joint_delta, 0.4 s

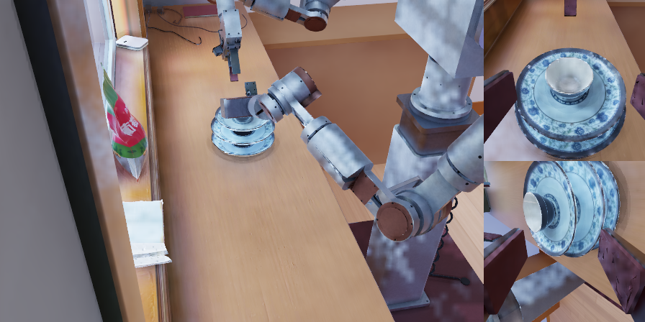R joints 122 -57 -88 -77 82 111 11, 427 -355 157, 0 76 -65, 0 -65 -76, 49. L joints -114 -101 149 -87 -45 55 32, 426 -171 168, 0 -87 -50, -100 0 0, 79. Camera 633 935 867, -14 -77 -62, -98 17 0

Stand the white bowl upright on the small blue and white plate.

R500500500500500500500501 L501537491447489522490499
